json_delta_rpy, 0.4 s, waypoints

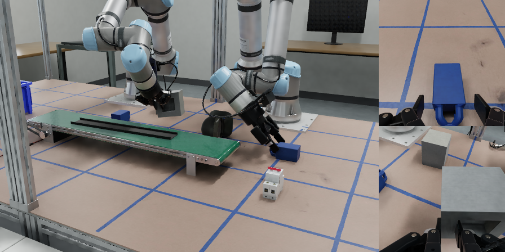R 391 6 112, -69 -15 -71, -33 94 12, 22. L 395 471 38, -2 71 -70, 100 2 -1, 75. Camera 1584 780 505, -83 -45 -32, -48 88 0

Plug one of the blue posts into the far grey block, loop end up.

{"right": {"position": {"x": 148.6, "y": -2.5, "z": 67.5}, "rotation": {"roll": 28.8, "pitch": -18.0, "yaw": 9.8}, "grip": 0.00}, "left": {"position": {"x": -1.1, "y": 14.3, "z": -14.2}, "rotation": {"roll": -0.3, "pitch": -0.2, "yaw": 0.2}, "grip": 0.80}}
